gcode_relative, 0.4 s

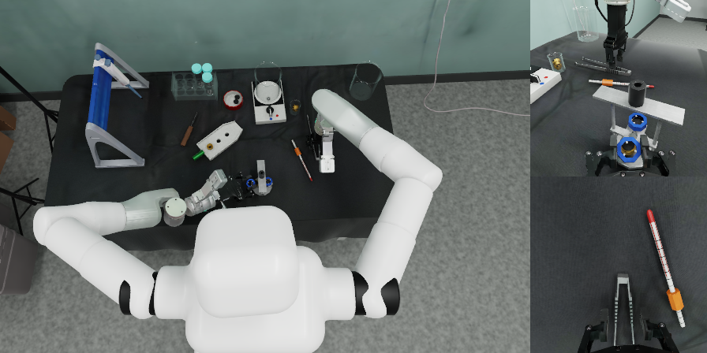R 505 -197 40, 3 0 -100, -6 100 0, 38. L 358 33 68, 46 -83 -31, -87 -49 0, 27. Camera -42 -16 1229, 34 0 -94, 0 -100 0

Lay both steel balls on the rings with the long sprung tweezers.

T1 G91 G1 X-5.4 Y0.0 Z-22.3 A0.1 B0.3 C0.1 S14.6
T2 G91 G1 X5.5 Y-10.4 Z-8.4 A0.0 B0.0 C0.0 S16.6
